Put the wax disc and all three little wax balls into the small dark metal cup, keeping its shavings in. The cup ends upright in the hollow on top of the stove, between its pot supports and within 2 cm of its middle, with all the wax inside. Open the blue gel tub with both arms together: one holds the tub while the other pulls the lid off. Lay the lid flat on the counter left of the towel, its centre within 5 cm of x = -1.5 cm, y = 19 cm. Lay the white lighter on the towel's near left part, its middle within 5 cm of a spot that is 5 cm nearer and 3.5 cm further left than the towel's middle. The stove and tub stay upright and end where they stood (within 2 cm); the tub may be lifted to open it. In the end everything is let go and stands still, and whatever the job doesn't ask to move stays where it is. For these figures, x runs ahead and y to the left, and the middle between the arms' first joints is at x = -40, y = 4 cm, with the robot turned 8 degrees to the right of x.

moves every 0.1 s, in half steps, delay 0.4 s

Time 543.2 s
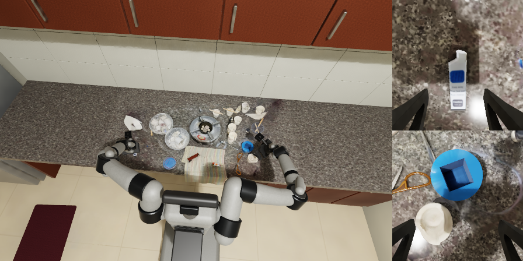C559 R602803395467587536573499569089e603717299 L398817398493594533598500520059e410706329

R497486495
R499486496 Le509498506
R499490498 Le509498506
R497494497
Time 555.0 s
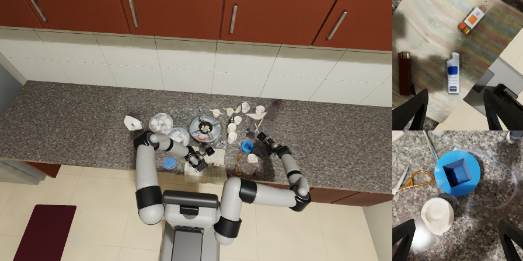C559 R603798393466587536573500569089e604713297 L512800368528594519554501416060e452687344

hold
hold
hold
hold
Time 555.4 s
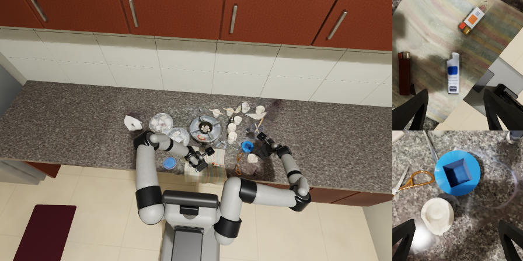C559 R603798393466587536573500569089e604713297 L512800368528594519554501416060e452687344

done
